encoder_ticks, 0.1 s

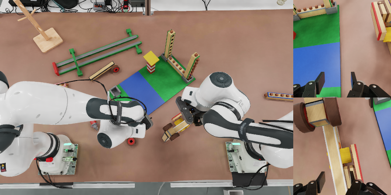R joints 42 -28 24 -162 27 135 -67, 130 -195 168, -9 10 -99, 92 40 -4, 52. L joints -81 9 6 -143 112 160 -124, 165 22 98, 46 -46 -76, -81 -57 -15, 53. Camera -87 15 1036, 35 1 -94, -1 -100 -1
2522,1724,2326,207,2354,3582,1284,52,1127,2151,2121,422,3326,3863,640,53

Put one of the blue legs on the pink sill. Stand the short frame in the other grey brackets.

2479,1701,2297,197,2353,3541,1324,53,1163,2110,2161,393,3318,3911,729,53
